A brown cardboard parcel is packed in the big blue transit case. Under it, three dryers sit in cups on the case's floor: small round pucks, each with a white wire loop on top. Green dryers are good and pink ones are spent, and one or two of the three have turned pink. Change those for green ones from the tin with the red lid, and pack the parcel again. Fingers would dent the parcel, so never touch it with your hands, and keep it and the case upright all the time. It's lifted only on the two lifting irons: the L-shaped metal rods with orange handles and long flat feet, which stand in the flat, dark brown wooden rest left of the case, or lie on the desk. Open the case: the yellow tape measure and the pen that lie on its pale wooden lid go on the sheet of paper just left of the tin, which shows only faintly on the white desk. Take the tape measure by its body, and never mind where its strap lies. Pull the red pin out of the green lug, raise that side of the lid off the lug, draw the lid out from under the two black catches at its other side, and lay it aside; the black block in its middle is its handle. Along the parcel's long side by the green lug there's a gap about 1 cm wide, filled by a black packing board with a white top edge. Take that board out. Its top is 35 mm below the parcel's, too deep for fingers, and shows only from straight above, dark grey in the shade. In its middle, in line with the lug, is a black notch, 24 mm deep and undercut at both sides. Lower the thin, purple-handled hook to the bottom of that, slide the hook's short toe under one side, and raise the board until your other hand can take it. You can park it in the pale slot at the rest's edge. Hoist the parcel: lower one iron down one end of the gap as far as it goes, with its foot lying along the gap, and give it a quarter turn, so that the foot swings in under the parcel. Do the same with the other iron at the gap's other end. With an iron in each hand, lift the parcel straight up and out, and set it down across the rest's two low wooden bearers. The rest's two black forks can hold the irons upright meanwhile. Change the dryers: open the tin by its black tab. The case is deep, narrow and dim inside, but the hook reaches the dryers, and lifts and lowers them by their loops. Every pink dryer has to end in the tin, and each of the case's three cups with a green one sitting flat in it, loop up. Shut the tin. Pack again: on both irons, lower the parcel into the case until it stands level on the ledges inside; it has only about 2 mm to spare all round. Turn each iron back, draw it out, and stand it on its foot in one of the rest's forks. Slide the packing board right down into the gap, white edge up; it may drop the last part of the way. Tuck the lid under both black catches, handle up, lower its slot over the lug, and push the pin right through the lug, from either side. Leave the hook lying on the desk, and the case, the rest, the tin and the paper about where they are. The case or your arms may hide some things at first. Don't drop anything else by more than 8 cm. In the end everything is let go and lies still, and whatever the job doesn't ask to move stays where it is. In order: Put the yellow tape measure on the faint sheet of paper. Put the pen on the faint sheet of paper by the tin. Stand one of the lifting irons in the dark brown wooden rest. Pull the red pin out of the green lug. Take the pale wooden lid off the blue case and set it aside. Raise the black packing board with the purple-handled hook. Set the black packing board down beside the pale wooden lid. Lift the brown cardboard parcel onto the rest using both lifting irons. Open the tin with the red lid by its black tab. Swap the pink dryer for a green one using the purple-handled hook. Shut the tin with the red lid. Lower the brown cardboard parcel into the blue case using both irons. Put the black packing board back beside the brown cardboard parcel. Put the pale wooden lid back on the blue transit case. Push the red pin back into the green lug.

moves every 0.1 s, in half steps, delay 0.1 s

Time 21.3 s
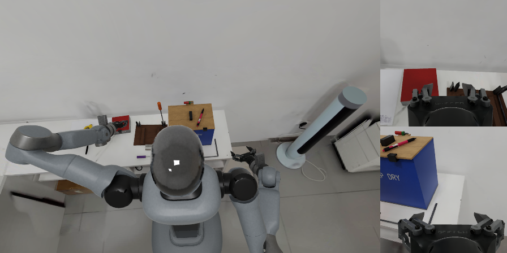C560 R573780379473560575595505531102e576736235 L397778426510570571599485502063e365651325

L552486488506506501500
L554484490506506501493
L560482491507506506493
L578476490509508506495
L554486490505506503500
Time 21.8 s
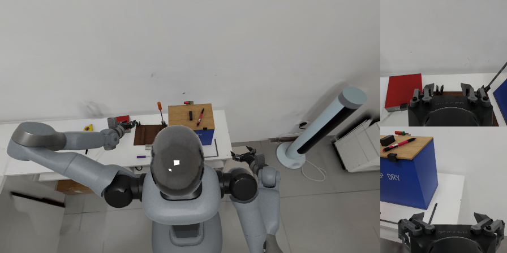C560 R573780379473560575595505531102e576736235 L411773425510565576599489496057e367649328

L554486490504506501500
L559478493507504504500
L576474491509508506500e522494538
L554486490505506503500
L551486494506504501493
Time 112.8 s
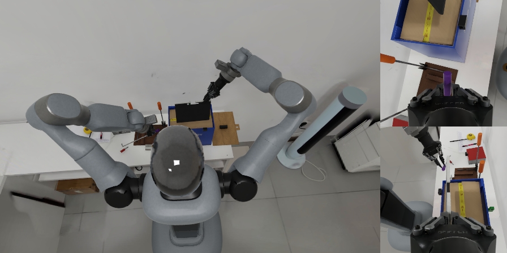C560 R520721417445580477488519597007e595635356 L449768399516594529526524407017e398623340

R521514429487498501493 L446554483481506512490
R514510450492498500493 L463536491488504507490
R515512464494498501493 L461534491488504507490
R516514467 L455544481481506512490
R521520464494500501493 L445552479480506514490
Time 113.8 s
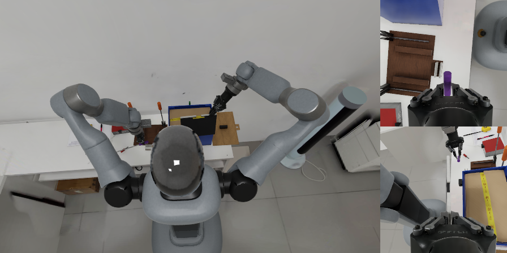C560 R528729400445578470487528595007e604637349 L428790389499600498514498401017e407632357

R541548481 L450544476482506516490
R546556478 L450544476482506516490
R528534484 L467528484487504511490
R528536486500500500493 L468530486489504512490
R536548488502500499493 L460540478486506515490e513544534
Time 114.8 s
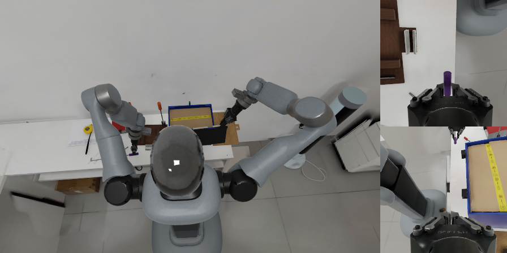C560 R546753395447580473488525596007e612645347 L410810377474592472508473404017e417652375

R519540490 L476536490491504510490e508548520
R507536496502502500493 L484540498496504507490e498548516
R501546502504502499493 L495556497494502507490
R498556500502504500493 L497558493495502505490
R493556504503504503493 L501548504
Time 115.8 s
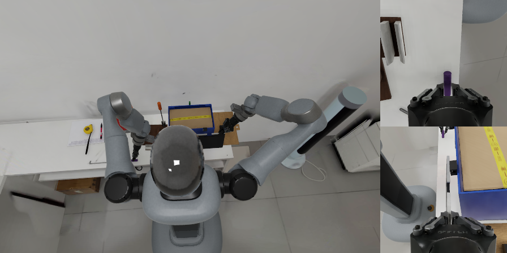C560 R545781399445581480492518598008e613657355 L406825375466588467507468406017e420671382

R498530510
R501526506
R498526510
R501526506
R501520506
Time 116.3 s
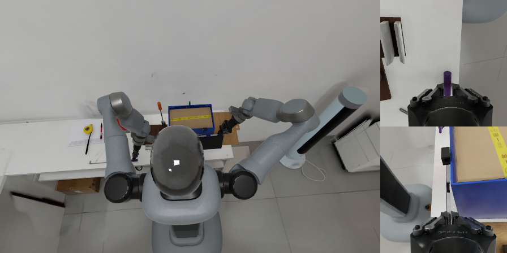C560 R545788401445581481493518598008e612663360 L406825375466588467507468406017e420671382

R499516506
R499512506
R499510504
R499510504
R497510503
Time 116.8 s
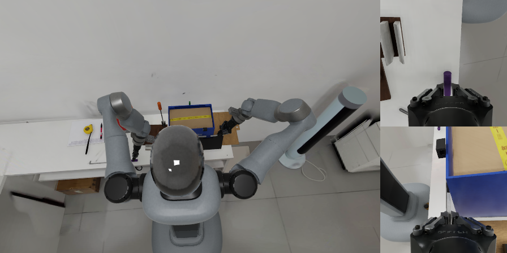C560 R545792402445581481493518598008e610665362 L406825375466588467507468406017e420671382

R497510503
R497506503
hold
hold
hold
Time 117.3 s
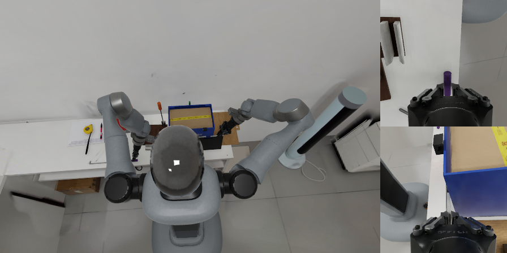C560 R545793403445581481493518598008e610666363 L406825375466588467507468406017e420671382

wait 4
R500500500502500500519 L500500500500500500514
R500500500502500500519 L500500500500500500510
R501500496500500500515 L500500500500500500508
R502500499500500500505
hold
hold
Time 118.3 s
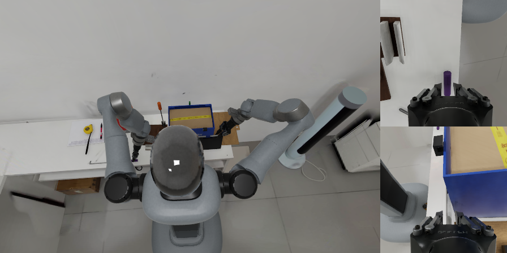C560 R545793403444581481493517598025e610665362 L406825375466588467507468406025e420669381

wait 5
R508482500 L505484505
R514464503 L510466511
R520444511 L515448522505496497500
R524432512 L521438525508492494500
R519428517 L512448526510488492500
R509428521500502500500 L507462522512484491500
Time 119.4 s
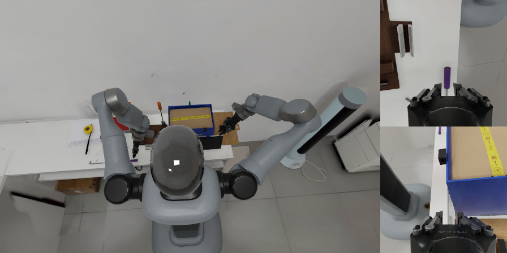C560 R549779405444581481492518598025e613660357 L410814380471591469511471405025e417660378

R505430522 L505470522513484489500
R504454517e508490483 L503480515508490492500
R496464516500502498500e507494489 L499476520512486491500
R492464515 L499466531520478486500e466454463
R482448524 L495460540522474485505e461448456
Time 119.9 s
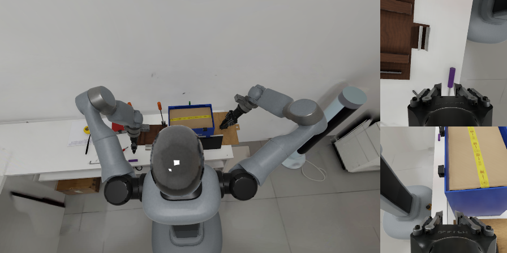C560 R550767408445581481493519598025e614655354 L411806386485596478523482405025e407651370

R475442529502502499500 L493460537522474485505
R468446530 L493462537522474485506
R465454527504502499500 L495460540522474485500
R459462525504502499506 L494458544522474485505
R454466522504502501506 L493456546522474485500e459474445
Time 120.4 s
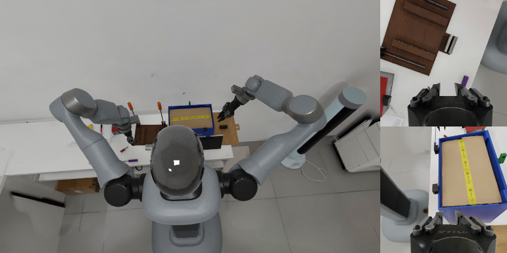C560 R542755415445582484496517598027e610651355 L409796396502600496544495410032e394642357

R442474521504502501508 L495462538520478486505e469480456
R433478521506504501505 L495470530515482489500
R427480520506502501500 L496474526512482491500
R453488509 L497482520510488494500
R451490509501500502500e490506514 L496484518510490494500
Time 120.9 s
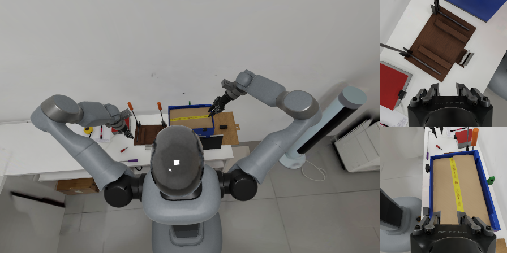C560 R528749420444582489498512599034e606648358 L409788404511599510558502418036e386639346

R439492514503504505500e490510518 L497480522512486493500
R424490517504504507500 L496474528514482491500
R451494509 L498482518510488492500
R451496509501502504506 L496486516510488492505
R439492516500504508506 L497480522512486493505
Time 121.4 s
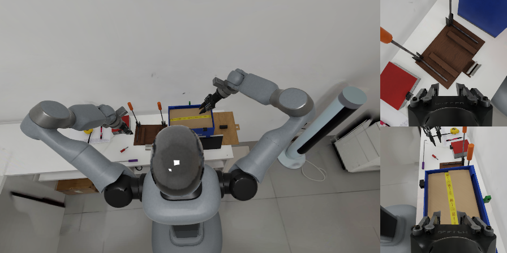C560 R514747424440579493501510600035e602649362 L408784410517596522567505426038e380639339

R428490518500502508505 L496476524512484491500
R454494514501502504500 L498484518508488494500
R452496513501504506500e490516518 L496486516510488494500
R438498520500504510500 L497480522512486491500
R425498521501504513500 L496478524513484489500
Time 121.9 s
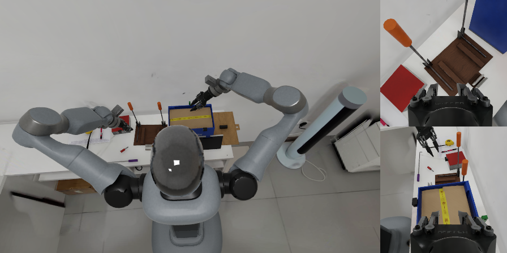C560 R499745428434575495504510599040e598652367 L408779415520592533576506436040e375640333

R451498515502502509500 L496486518510488494500
R454506514502502509506 L496484516510488494505
R441512523502504511506 L497480522512484491505
R429516520501504513500 L496476526514484491500
R452510513502502509500 L498486516510490494500
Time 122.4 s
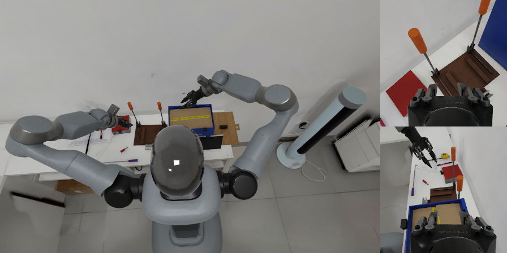C560 R485747433427568499506508599045e593657373 L407774421522586546584507447045e370643326

R456518514502502509500 L498484516510490494500
R444526522505504512500 L494478523512484491500
R436536520505504512500 L496474528515482489500
R456524510502502509500 L498484516510490494500
R458524513502502509500e483540519 L498484516510490494500
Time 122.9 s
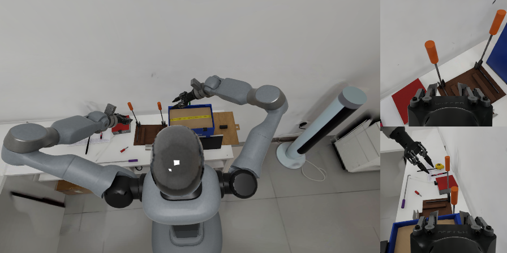C560 R473753437421561503508505600045e587665379 L407769426522580556590506456045e366646321

R449532523506504510500 L496478526512484493500
R444540518506504510500 L496478524512484491500
R460530511503502507500 L500482518510490494500
R469522509503502507500 L499480522512488495500
R473518512503502505500 L497476528514486491500
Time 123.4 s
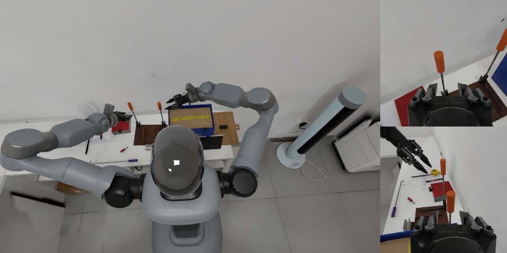C560 R462759442417555509511501599045e582673383 L406764432519572567595504468045e363650317

R476520507501500504500 L500476525512488491500
R480514508 L497480520510490494500
R488510505 L500482516509492496500
R493502503 L499486514507492496500
R496498501 L500490510505494497500
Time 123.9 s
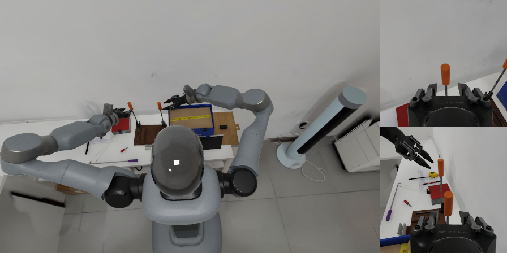C560 R459763443416553509511501599045e580677385 L406759437517565574597501477045e361653315

R496500499 L500492510505494497500
R496500499 L500492510505494497500
R496500499 L498492508505496497500
R496500499 L498490510505496497500
L499494506
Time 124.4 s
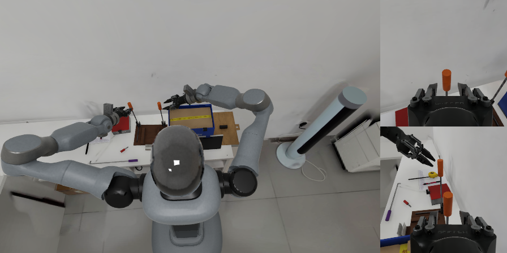C560 R459763443416553509511501599045e579677385 L406757439516561578598500481045e360655315

hold
hold
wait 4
R487508501502502500500 L501508513
R475516502 L505518524
R481512495 L500512518
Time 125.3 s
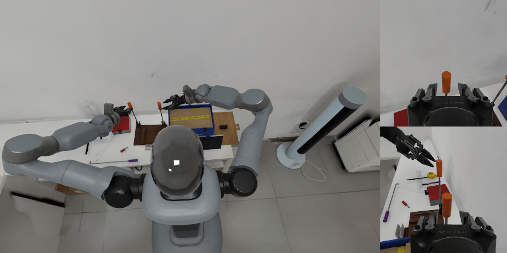C560 R456764443416553510512500599045e578678385 L407759441516561578598499481045e361656317

R484510500 L498510518
R485510505 L499512520
R481512502 L500512518
R487508503 L501508515
R489506504 L501506513
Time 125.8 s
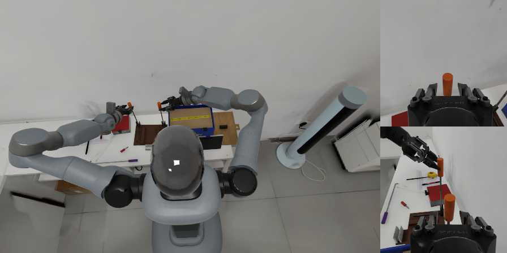C560 R452767444416553510512500599045e574680387 L407762445515561578598499482045e362657323

R489506502 L502506511
R490506500 L502506511
R492506500 L502506511
R491506502 L502506511
R491504502 L502504509
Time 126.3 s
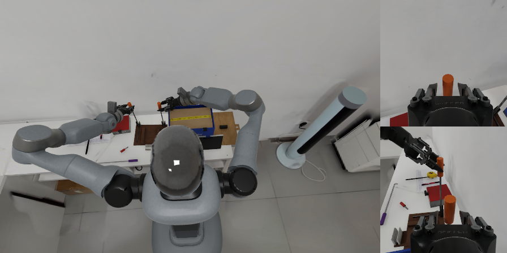C560 R450768444416553510512500599045e572681387 L407763447515561578598499482045e363657327

R496502501500500500460 L501500506500500502460
R500500500500500500460 L499498504500500502460
R500500500500500500466 L500500502500500500466
R500500500500500500479 L500500500500500500479
R500500500500500500479 L498500500500500500479
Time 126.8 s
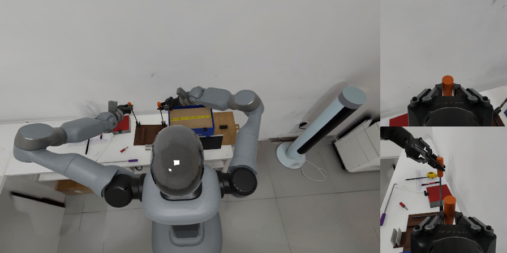C560 R449768444416553510512500599021e572680387 L408763448515561578598499482022e363656326

R500500500500500500479 L498500500500500500479
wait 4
R502476500 L500480500
R502454500 L500458500
R501412502500502502490 L501422502
R502386500 L501400502
R506392499499510506490 L505422503502506500490
R511412498498520510490e557474476 L511460498500510500490
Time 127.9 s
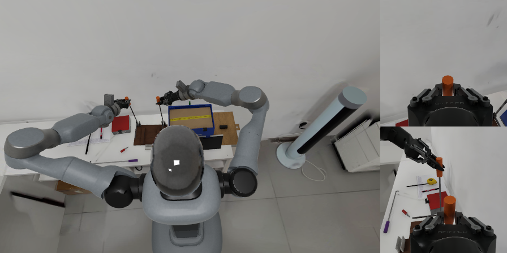C560 R449748445415551514516500599021e577672385 L408746448516560578598500480022e363652319

R516430492496522509490e559486475 L506484493498508500490
R517426488494524509490 L513476497502512500490
R521424491496526509490 L518476494501516502490
R517438488496520509490 L515480495500514502490
R522442487496520509490 L522474493502518500490
